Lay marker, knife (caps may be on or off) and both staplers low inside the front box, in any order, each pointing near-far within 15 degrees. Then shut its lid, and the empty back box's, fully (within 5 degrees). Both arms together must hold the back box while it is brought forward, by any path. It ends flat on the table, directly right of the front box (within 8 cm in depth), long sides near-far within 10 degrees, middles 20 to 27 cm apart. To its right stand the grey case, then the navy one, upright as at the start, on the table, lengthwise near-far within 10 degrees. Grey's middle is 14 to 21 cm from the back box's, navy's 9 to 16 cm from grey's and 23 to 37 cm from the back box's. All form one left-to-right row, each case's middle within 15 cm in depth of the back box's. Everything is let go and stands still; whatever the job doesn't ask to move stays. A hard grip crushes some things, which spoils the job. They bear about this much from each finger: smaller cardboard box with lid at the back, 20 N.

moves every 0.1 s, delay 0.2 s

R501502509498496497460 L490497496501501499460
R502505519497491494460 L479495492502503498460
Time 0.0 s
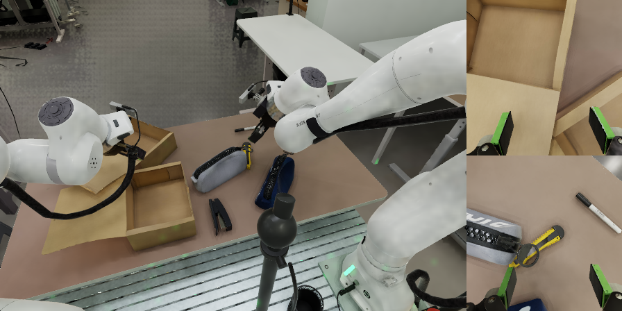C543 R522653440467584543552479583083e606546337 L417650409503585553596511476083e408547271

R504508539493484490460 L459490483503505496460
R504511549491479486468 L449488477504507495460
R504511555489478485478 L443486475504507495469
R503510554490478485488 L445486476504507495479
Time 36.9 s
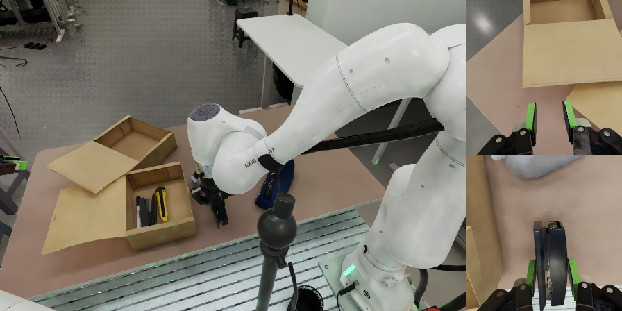C543 R489667373506600502594494533037e587548344 L353634383534570562588500452030e378566236

R437472509502502490490
R432480511502502491490
R439488510502501492490
R446491508502501492490
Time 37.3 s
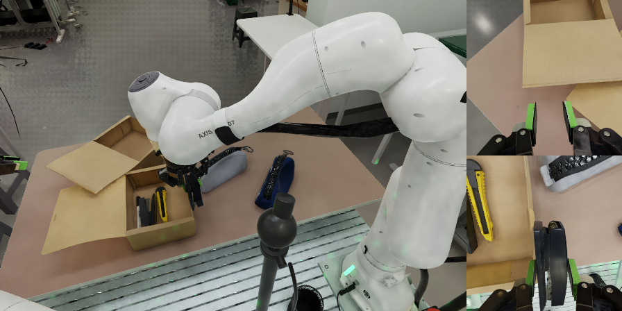C543 R470650376519598506593480530037e572554349 L353634383534570562588500452030e378566236

R470500504502501495490
R488506502501500497490
R501503500
R500496500
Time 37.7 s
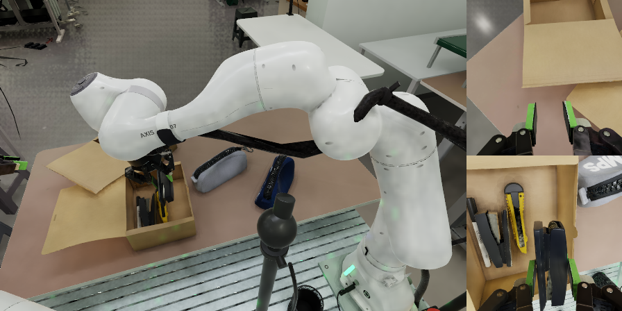C543 R452651379528596508591471528037e551569355 L353634383534570562588500452030e378566236

R499494500
R500496500
R500497500
hold
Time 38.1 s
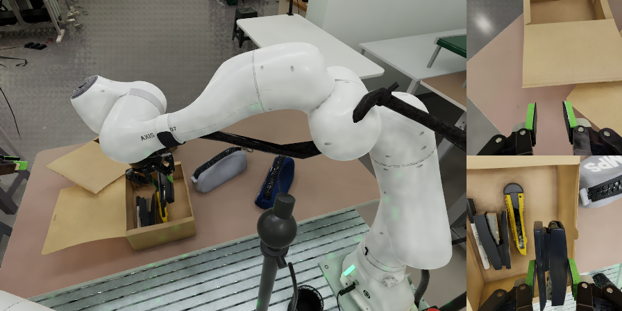C543 R452651379528596509591471529037e550569355 L353634383534570562588500452030e378566236

hold
hold
hold
hold
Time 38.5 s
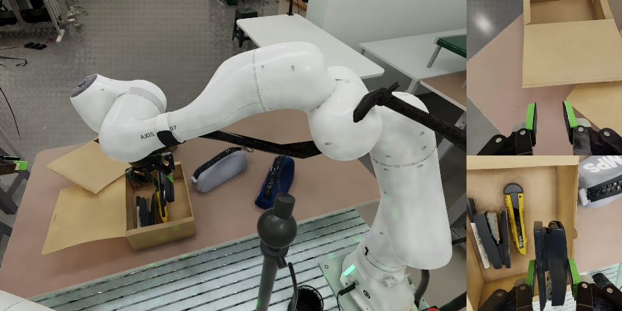C543 R452651379528596509591471529037e550569355 L353634383534570562588500452030e378566236

R501508500
R502517500
R504533501500501500490
R504543502
R503542501
R501535501
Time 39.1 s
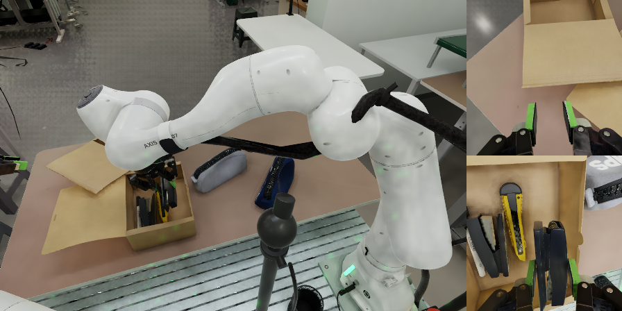C543 R454660379529595508591470528037e550569355 L353634383534570562588500452030e378566236

R501524501
R500520501
R500514501
R499509501
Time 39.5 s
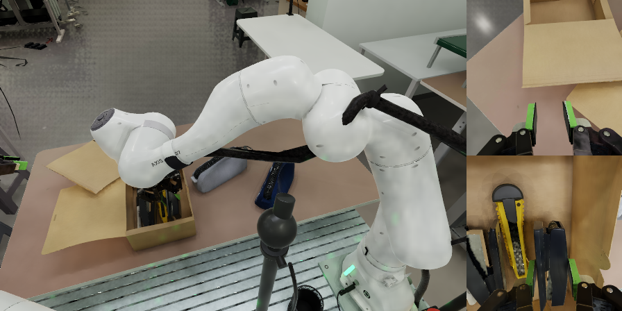C543 R455673379529595508591470528037e548571356 L353634383534570562588500452030e378566236

R500503501
hold
hold
hold
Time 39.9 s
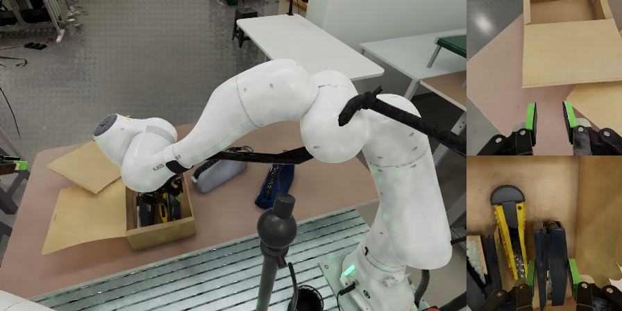C543 R455676379529595508591470528037e548572356 L353634383534570562588500452030e378566236

R499499500501501501515
R499498500501501500515
R499496499500500500515
R499495499500500500508
R501486500500502501500
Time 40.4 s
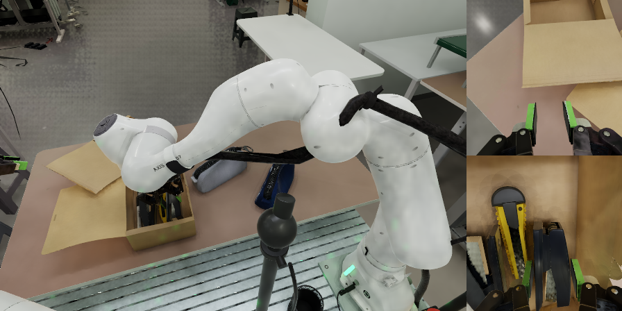C543 R454676379528596508592471527048e548572356 L353634383534570562588500452030e378566236

R503477500500505502500
R522466504500510504500
R540463508500514505500
R556472513499514506500
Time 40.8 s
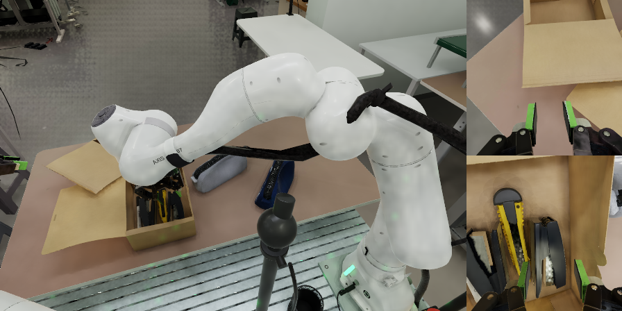C543 R455668380526596508594473522052e552568355 L353634383534570562588500452030e378566236

R559483513499512507500
R561492513500512506500
R560490512501512506500
R559485512500512506500
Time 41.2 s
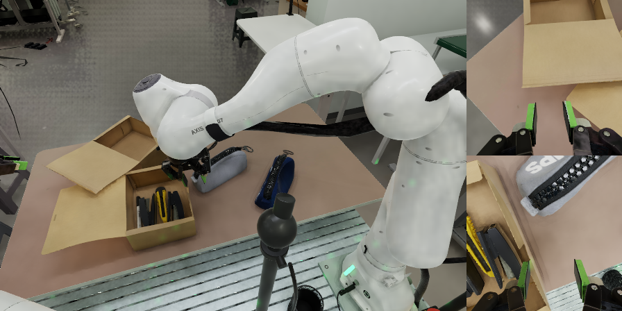C543 R477657386520598503598480503052e573554351 L353634383534570562588500452030e378566236

R560486513500512506500
R560488514500512506500
R559487513500512506500
R559487512500512506500
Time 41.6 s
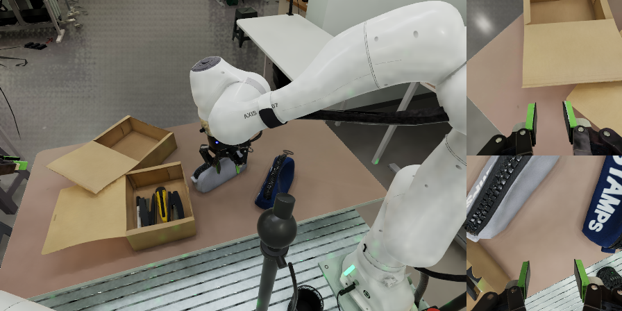C543 R502651392512599501598488484052e597547342 L353634383534570562588500452030e378566236

R560486514500512506500
R553488512500510505500
R546490510500509504500
R529494506500506503500
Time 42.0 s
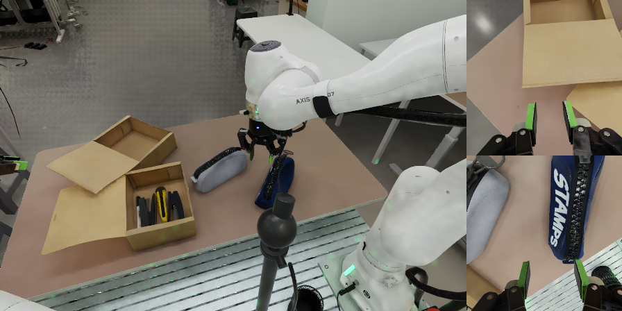C543 R526645398504600500594496467052e617548331 L353634383534570562588500452030e378566236

R519497504500503502500
R507499501
R503500501
hold
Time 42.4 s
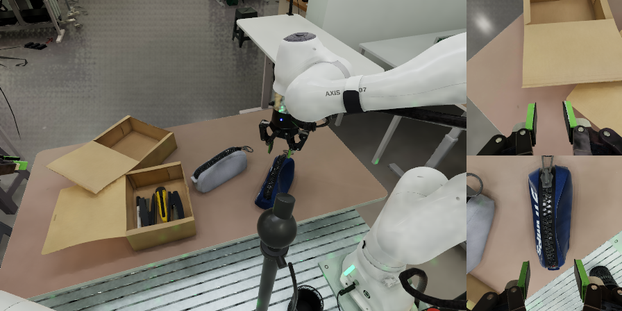C543 R537642400499600500591500459052e627551323 L353634383534570562588500452030e378566236

hold
R501510501500500499531
R501519502500500499531
R500538504501501500528
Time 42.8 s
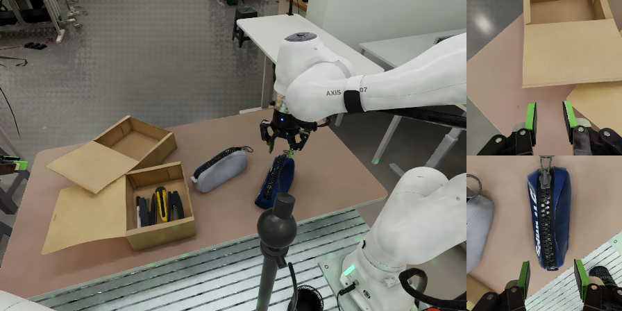C543 R538642401500600499591500459054e627550324 L353634383534570562588500452030e378566236

R500548506501501501519
R500549504501500501509
R499541503
R499529501
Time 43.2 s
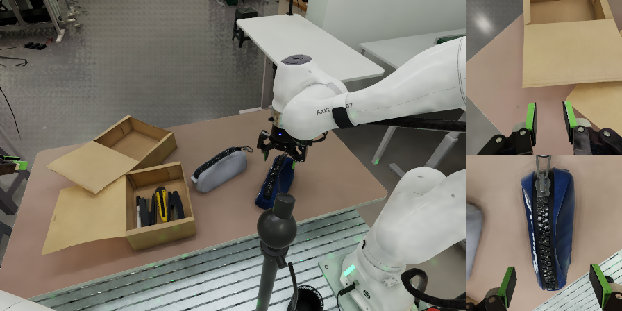C543 R539658402500600500591499459083e622549327 L353634383534570562588500452030e378566236

R500524500
R499516501
R499510501
R499504501
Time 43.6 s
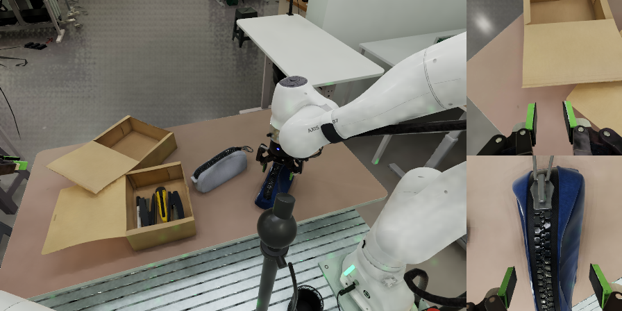C543 R539670402500600500591500459083e617547331 L353634383534570562588500452030e378566236

hold
hold
hold
R500500500500500500460 L501512503
R500500500500500500460 L503524505
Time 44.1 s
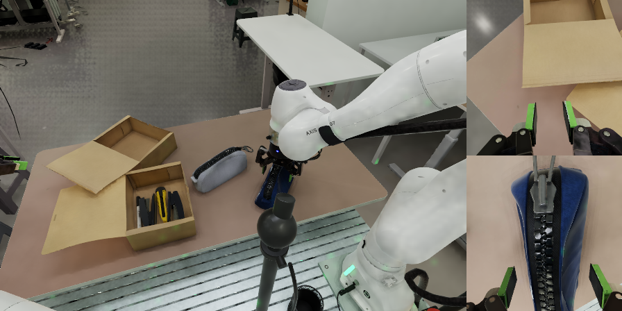C543 R538671402500600500591500459083e615547332 L353634383534570562588500452030e378566236

R500500500500500500460 L506547511
R500500500500500500460 L508559515
R500500500500500500460 L507559516
R500500499499500500460 L506549515
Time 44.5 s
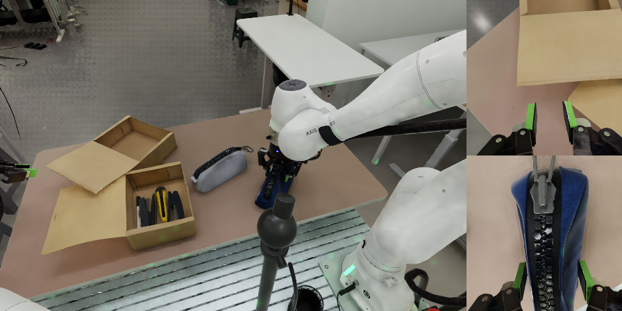C543 R538671402500600500591500459055e615547332 L355647386535571562588499452030e374566241

R500500499499500500460 L507530518
R500500499500500500460 L511519523
R503489501500495500490 L512497526
R506478503500491500490 L510484523
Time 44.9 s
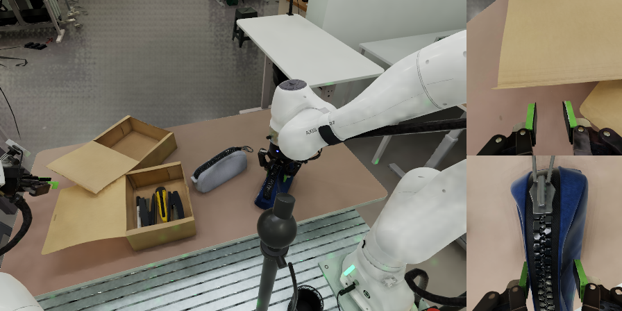C543 R538671402500600500591500459049e616547332 L358664392535570562587500452030e364566252

R530476512500484500490 L507465516
R551485520500478499490 L508457512
R565496525500477500490 L510448516
R562498524500478500490 L513447522
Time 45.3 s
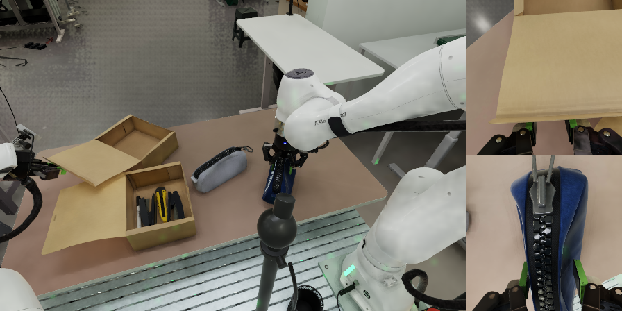C543 R546665405500600500597500477049e621549328 L363655401534570563588500452030e364564258

R556500522500480500490 L518450532
R552501521500481500490 L519455536
R535511515500483501490 L523465543
R523519509500485500490 L526472547
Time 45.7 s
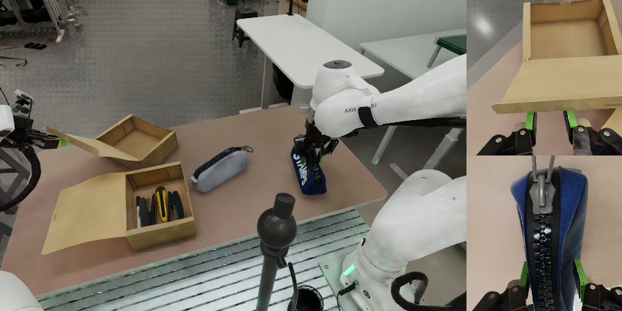C543 R570664415501600500600500508049e629551323 L369634412534570562588500452030e371559261

R508520504501490500490 L528486552
R502514502501495500490 L527495555
R499504501 L526508555
L523514549
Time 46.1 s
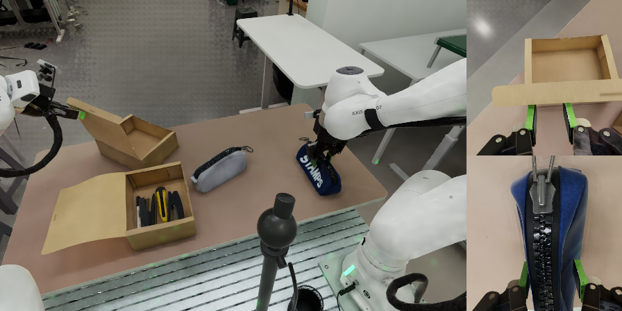C543 R579671418500600500597500526049e630551324 L380624431534571562587500452030e376554278

L514512532
L510517527
L505516519
L516526532
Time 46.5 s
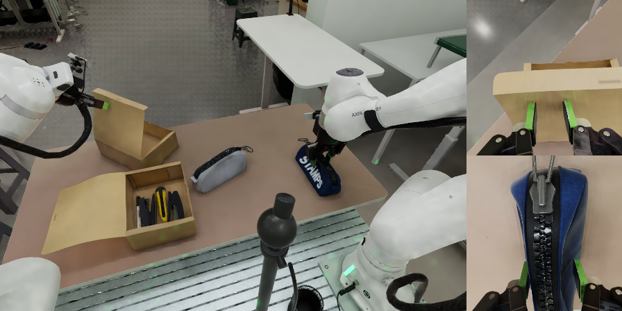C543 R579671418500600500596500527049e630551325 L390628448534571562588500452030e382554297

L517536535
L519550540
L512556530
L504551521
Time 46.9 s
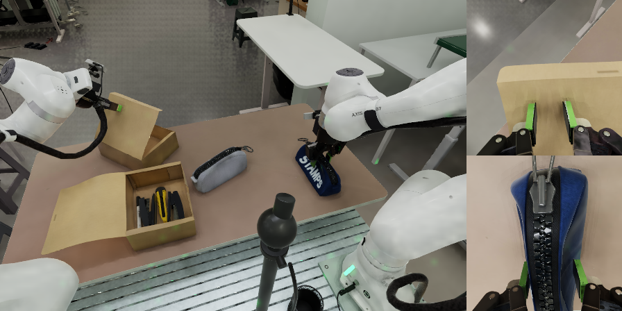C543 R579671418500600500596500527049e630551325 L397640460535570562587500451030e378560309

L502539511
L503531507
L501518503
L499511502
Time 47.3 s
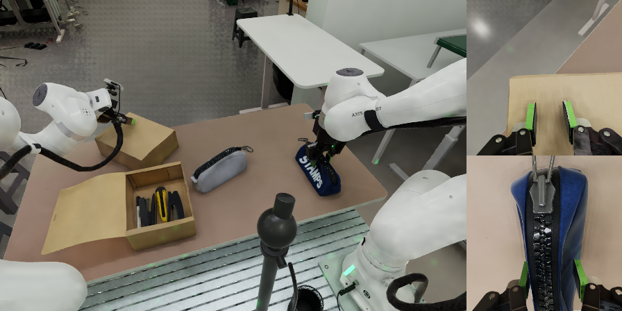C543 R579671418500600500596500527049e630551325 L400660468535571562588499452030e372571323

Re505501502 L500507501
Re505501502 L500507500
L500501499
L500495499
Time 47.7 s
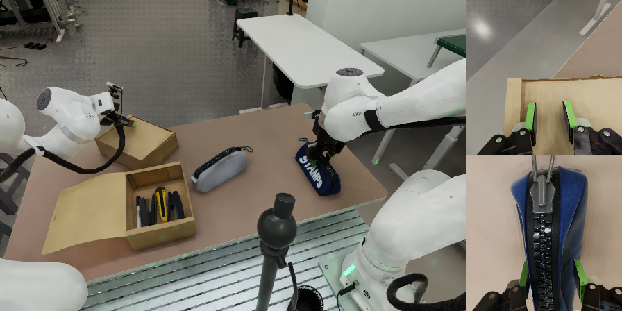C543 R579671419500600500596500527049e630551325 L400662469534570562588500452030e371573324

L500490499
L500487499
L500493498
hold
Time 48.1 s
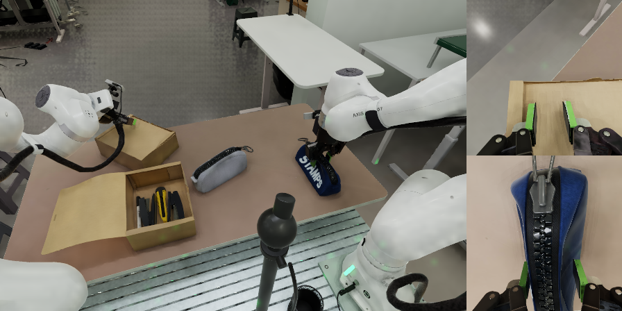C543 R579671418500600500596500527049e631551326 L400659469534570562588500452030e372572324

L500502499
L500502499
L500502499
hold
hold
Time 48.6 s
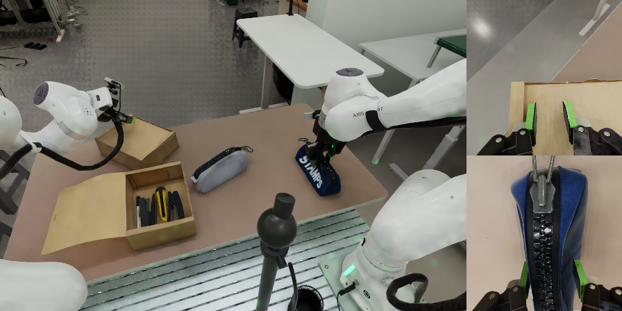C543 R579671418500600500596500527049e631551325 L400658468534571562588500452030e372571323

hold
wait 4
R500498500500500500529 L499490497500502500540
R500497500500500500529 L498479493500505500540
R500495500500500500529 L490478469499509500540
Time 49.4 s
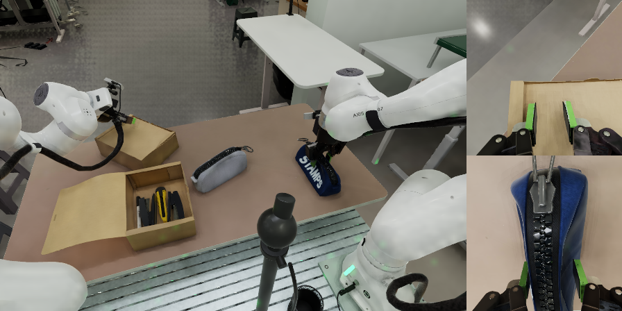C543 R579671418500600500596500527049e631551325 L400658468534570562588500452031e372571322

R500495500500500500521 L482484449499511500540
R499485500500504500512 L478493435500512500532
R498475501500509500500 L480494436500512500523
R483459501500517499500 L484493439500512499514
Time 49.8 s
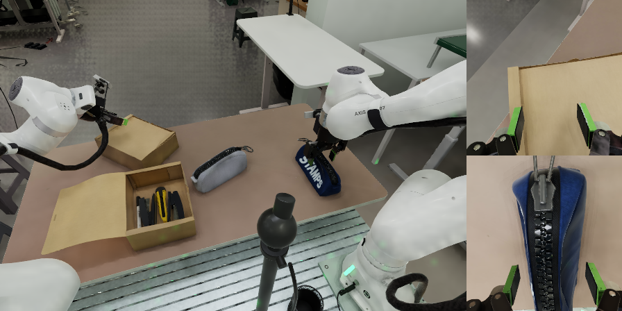C543 R579669418500600500596500526077e632552324 L394651455542571557581500441065e367567309

R468452500499524499500 L483493439500511499505
R447464499499524499500 L482494438500511499500
R438481499499522499500 L482494438500512500500
R434495501500521499500 L482493439500512500500
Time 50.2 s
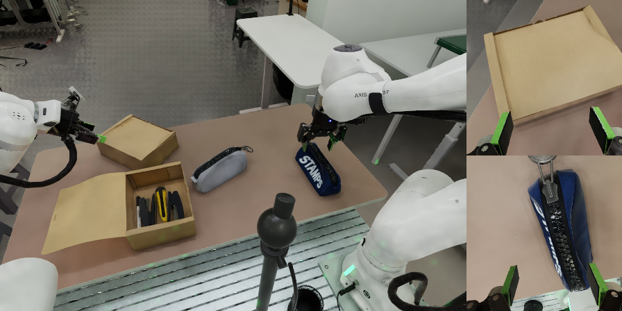C543 R569653418499600500600501499078e631553322 L386648429550571550570500429083e360565286

R433493502501521499500 L482493439500511500500
R435490502500521499500 L482494439499511499500
R434492501500521499500 L482495439499511499500
R433493501500521500500 L481494440500512500500
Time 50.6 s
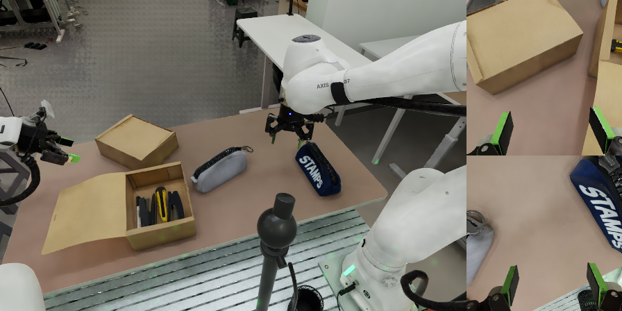C543 R542649418500600500595500468078e618548331 L378645404558571541557501418083e358567264

R433492500500521500500 L482494439500512500500
R434491501500521500500 L483494439499511499500
R434492501499521499500 L482494440499511499500
R441494501499518499500 L484494447500511500500
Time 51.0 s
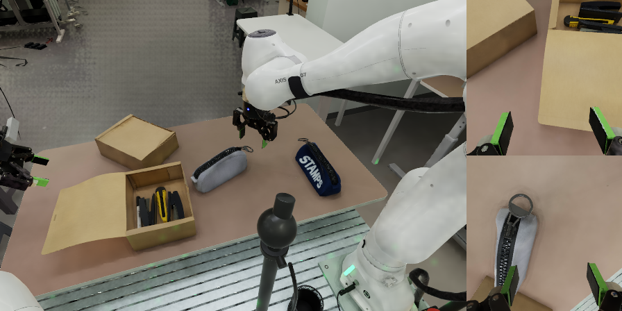C543 R515646417499600500580501440078e603546341 L370643379563571531543501410083e360573245

R448494501500516499500 L485494453500510500500
R466495501500511499500 L491497470500506499500
R479497501500507499500 L495498481499504499500
R493499502500503500500 L500500493
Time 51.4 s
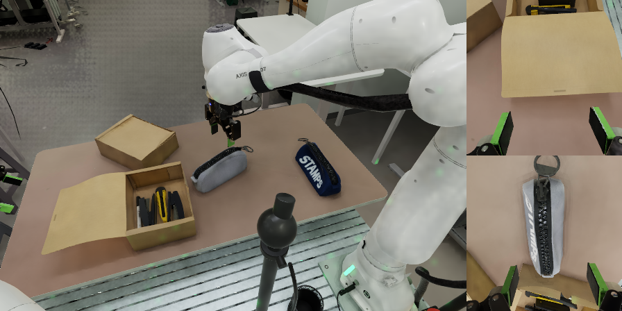C543 R491643417500600500563500422078e589548350 L363641358567571522531501405083e364577234

R498500502
hold
hold
hold
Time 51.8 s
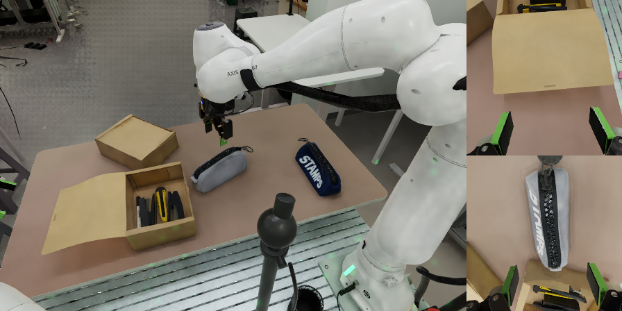C543 R488642417500600499560500420078e586549352 L362640355568571520529500404083e365578232

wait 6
R501510501500500499505
R502520502500500499505
R502538503500499500500
R502547504
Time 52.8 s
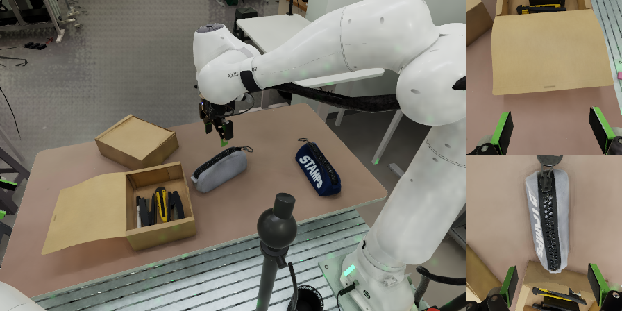C543 R489645418500600499560499420082e585550353 L362640355568571520528500404083e365578233

R502547503
R500540502
R499528500
R499523500
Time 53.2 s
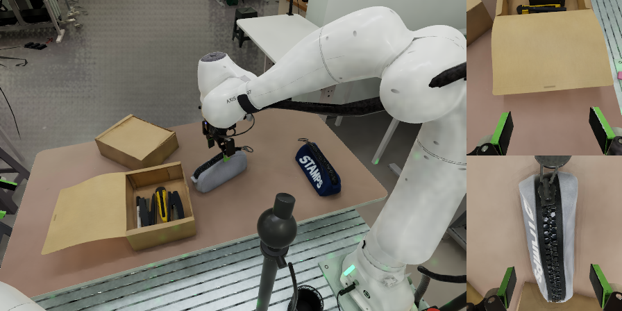C543 R489663419500600499561499420083e581551356 L362640355568571520528500404083e365578233

R499515500
R500510501
R500503501
hold
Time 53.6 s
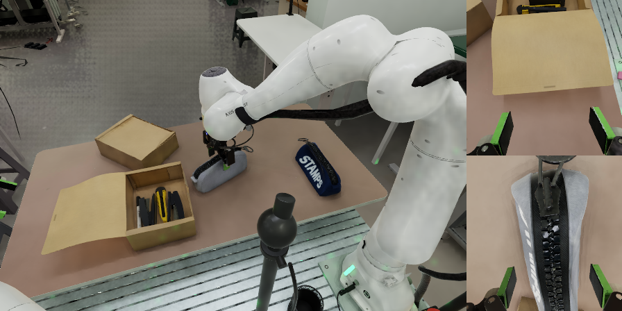C543 R489672418500600499561499421083e578553359 L362640355568571520528500404083e365578233

hold
hold
R500500500501500500460 L503511501
R500499500500500500460 L505523502
R500500500500500500460 L510546504
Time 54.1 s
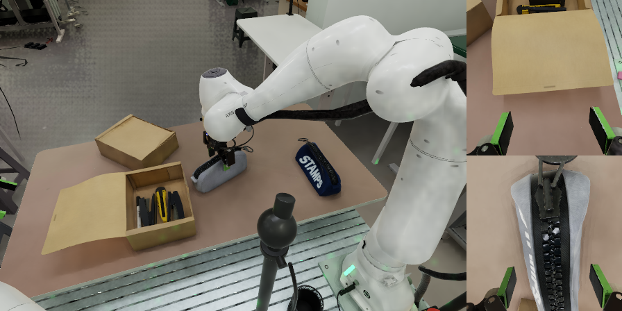C543 R489672419500600500561500421081e578553359 L362641355568570520528500404083e364578233

R500499500500500500460 L512559504
R500499499500500500460 L514561504
R500500499500499500460 L512554505
R501500500500500500460 L515538507
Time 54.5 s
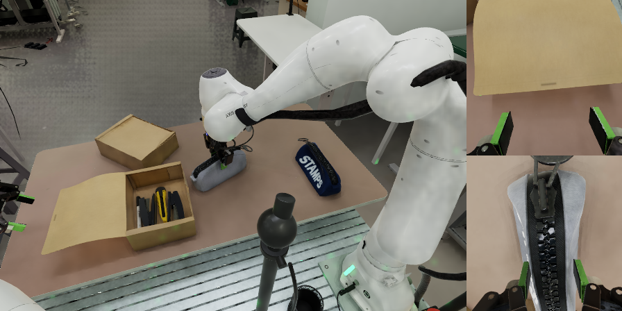C543 R489672419500600500561500421050e578553359 L366659356569570519528499404083e362578235

R501500500500500500460 L520527508
R503489499500494500460 L525508509
R506479498500487500490 L526497508
R531477495500477500490 L521477507
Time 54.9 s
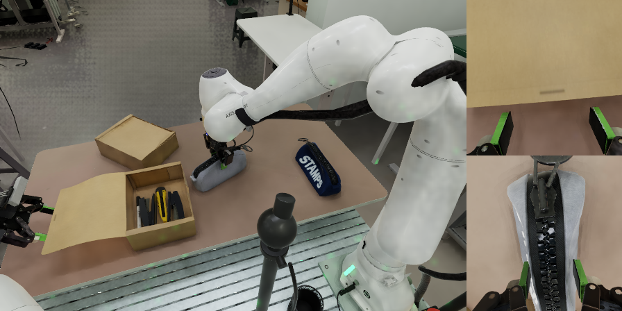C543 R489672419500600500562500422049e579552358 L373673358569570519528499404083e358579238

R555485492499470500490 L516465505
R572497490499469501490 L512449502
R570498490500469502490 L512442501
R568500489500469501490 L519440504
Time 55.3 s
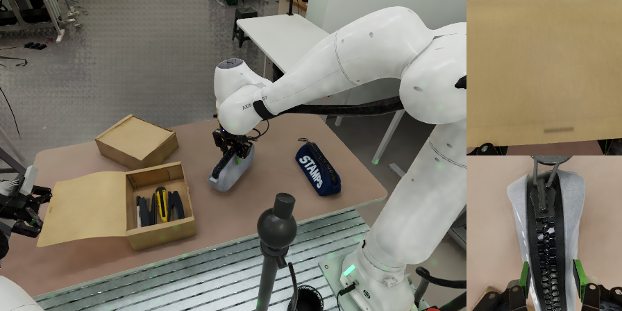C543 R505664416501600499586499449049e590549350 L381664361568571520528500404083e360578237

R569500489500469501490 L524444506
R565501492501471501490 L534451509
R560502492501473500490 L538454510
R539510495501478500490 L545462513
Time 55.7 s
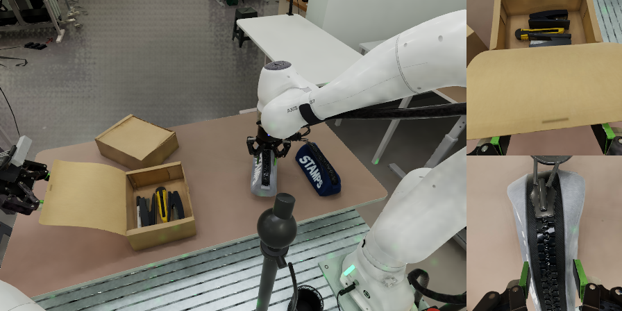C543 R534664412500600499600500493049e609546337 L389641363568571520528500404083e364578233

R522518498500482500490 L549467515
R507519501500488500490 L553477517
R501514502501493500490 L555485517
R499504502501497500490 L557496517
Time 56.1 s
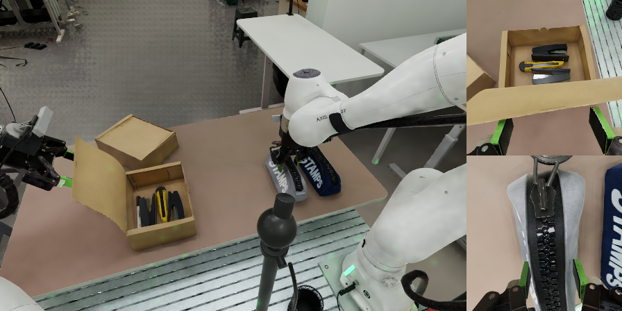C543 R549669409500600499597500523049e619548331 L408625368568570519527500404083e364576236

L558503518
L556513518
L554519518
L549529516
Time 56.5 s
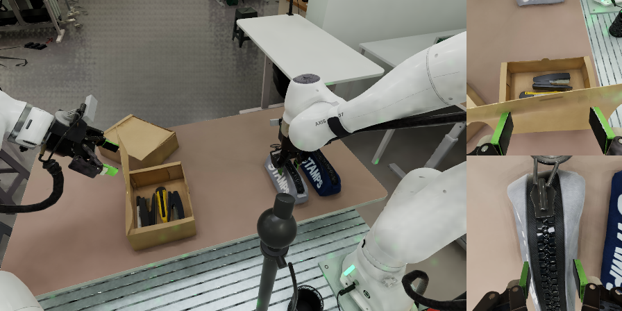C543 R549672410500600500596500527049e618547333 L432624375568571519527499404083e363570245

L546535515
L539543513
L535546512
L525549509
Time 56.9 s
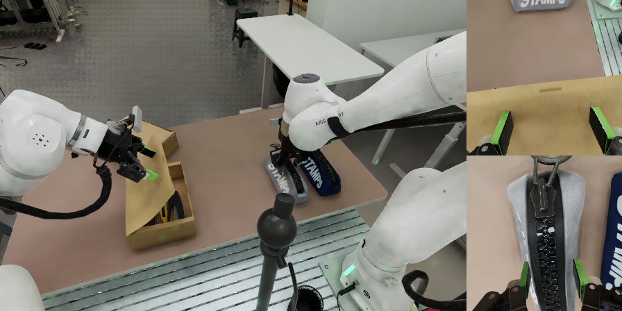C543 R549671410500600500596500527049e618547333 L452637381568571519528499404083e365563262

L518548507
L509538504
L506529503
L503517502
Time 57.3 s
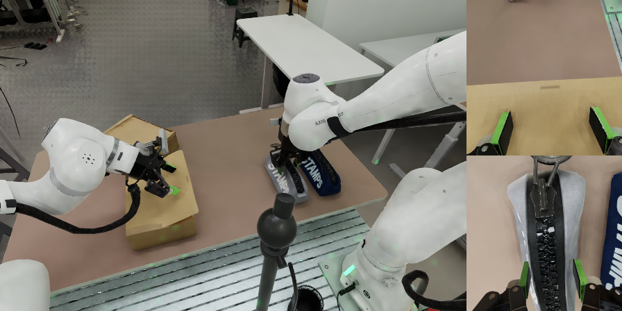C543 R549671410500600500596500527049e618547333 L461657384568571519528499404083e367559281

L502512501
L501506499
L500505497
L499499497
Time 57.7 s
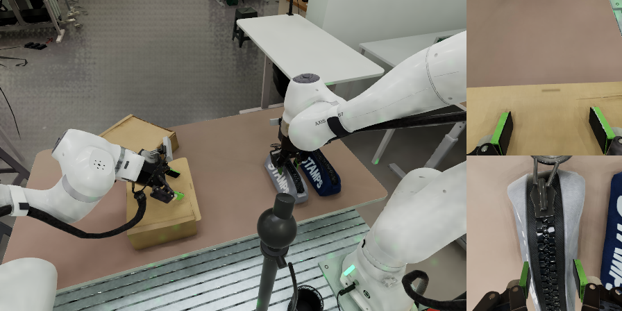C543 R549671410500600500596500527049e618547333 L463662386568570520528500404083e366560288

L499493497
L499489497
L500486499
L501492499
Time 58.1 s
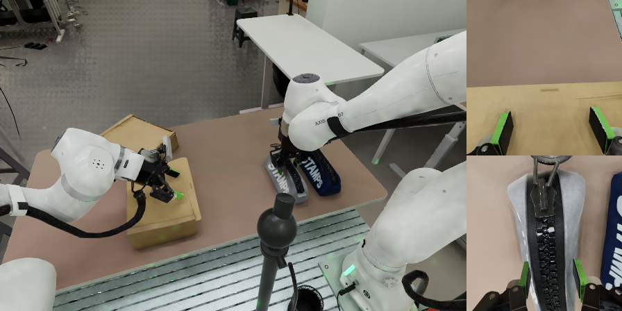C543 R549671410500600500596500527049e618547333 L462661385568571520528500404083e367560287

L501497499
L500500498
hold
hold
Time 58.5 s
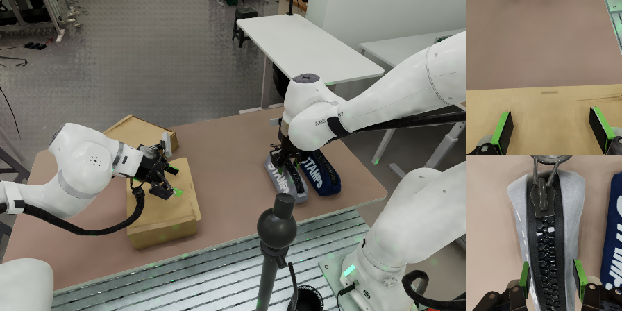C543 R549671410500600500596500527049e618547333 L462658385568571520528500404083e367559284

hold
R500499500500500500529 L494498503499493501467
R500498500500500500529 L488496508497488502467
R500496500500500500529 L477494514494480505469
R500495500500500500521 L470492519490473506479
R500485500500495501512 L466491521490470507489
